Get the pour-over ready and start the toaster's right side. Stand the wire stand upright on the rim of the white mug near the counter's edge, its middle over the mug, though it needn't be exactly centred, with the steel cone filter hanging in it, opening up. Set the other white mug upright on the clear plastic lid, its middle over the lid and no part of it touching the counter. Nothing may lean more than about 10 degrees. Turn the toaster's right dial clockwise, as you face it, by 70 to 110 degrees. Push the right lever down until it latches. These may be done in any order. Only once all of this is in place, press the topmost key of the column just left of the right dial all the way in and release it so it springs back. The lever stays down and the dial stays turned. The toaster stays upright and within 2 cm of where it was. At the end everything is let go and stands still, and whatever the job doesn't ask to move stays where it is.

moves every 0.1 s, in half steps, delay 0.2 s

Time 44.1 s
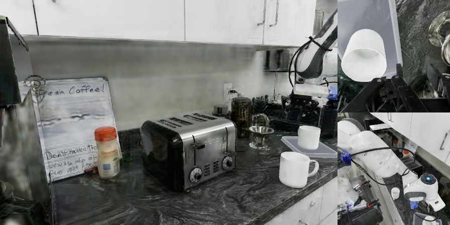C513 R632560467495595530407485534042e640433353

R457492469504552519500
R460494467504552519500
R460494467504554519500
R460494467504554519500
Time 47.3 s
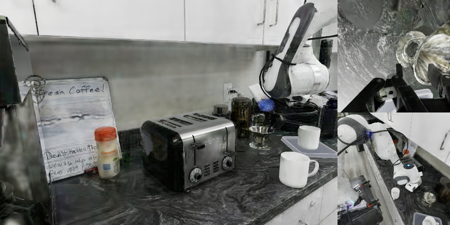C513 R603566458498591542498457590042e609431352

hold
hold
hold
hold
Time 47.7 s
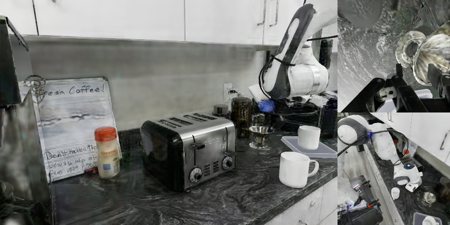C513 R603566459498590543497457590042e609431352

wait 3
R512498503498486500500
R523498509498472500500
R539496515498462500500
R552494520500456500500
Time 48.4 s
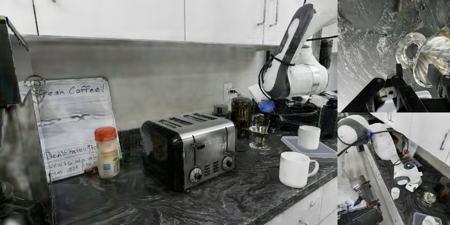C513 R602567459496591542492458590042e613432353

R543494515500468498500
R525500509498480498500
R498532514496490500500
R479562522496492500500
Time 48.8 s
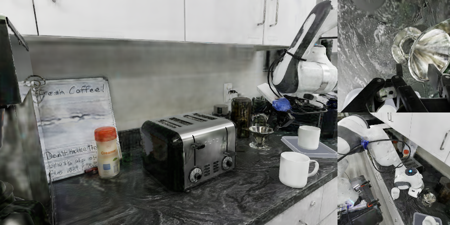C513 R610565461490590543478456587042e624432355

R481560522496494500500
R489568529
R494568534
R498558534
